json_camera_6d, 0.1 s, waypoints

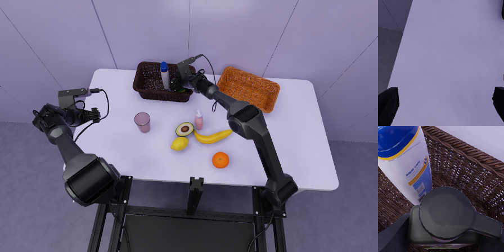R -47 -219 1075, -40 -21 89, 85 -46 27, 61. L -400 -31 843, -9 -1 100, 99 -13 9, 99. Camera 953, 2 -47 -88
{"right": {"position": [-0.047, -0.219, 1.075], "rotation": [-0.356, -0.863, -0.360, 0.847, -0.460, 0.266], "gripper": 0.061}, "left": {"position": [-0.400, -0.031, 0.843], "rotation": [-0.126, -0.992, -0.025, 0.988, -0.128, 0.090], "gripper": 0.099}}

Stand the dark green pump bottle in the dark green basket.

{"right": {"position": [-0.049, -0.219, 1.087], "rotation": [-0.343, -0.856, -0.388, 0.846, -0.461, 0.268], "gripper": 0.019}, "left": {"position": [-0.400, -0.031, 0.843], "rotation": [-0.127, -0.992, -0.021, 0.987, -0.129, 0.095], "gripper": 0.099}}
